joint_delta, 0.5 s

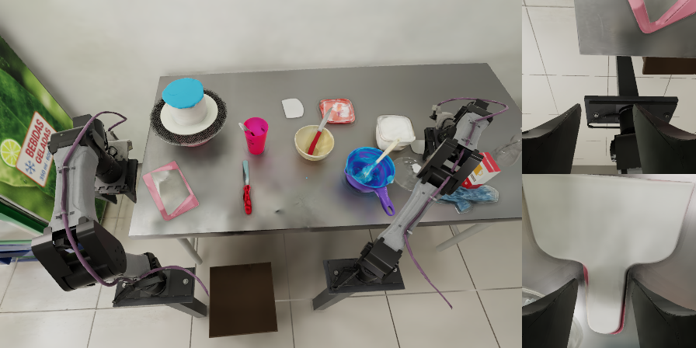R joints -43 152 141 -67 -12 -40, 399 -663 16, 30 0 -95, -3 -100 -1, 51. L joints 16 79 75 -80 2 15, 201 371 180, 13 0 -99, 2 -100 0, 50. Camera -169 12 890, 51 -3 -86, -6 -100 0

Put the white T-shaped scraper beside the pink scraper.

R503493485507517504449 L500500500500500500499
